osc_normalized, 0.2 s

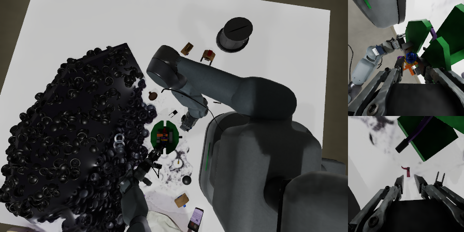R 184 -169 51, 14 24 -96, 91 -42 3, 30. L 299 -33 169, -48 -83 -27, 43 5 -90, 34. Camera 246 -89 1187, 2 -12 -99, -99 -16 0

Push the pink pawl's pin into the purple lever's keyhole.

[0.008, 0.015, -0.057, 0.012, -0.004, -0.001, 0.59, 0.000, 0.000, 0.000, 0.000, 0.000, 0.000, 0.32]
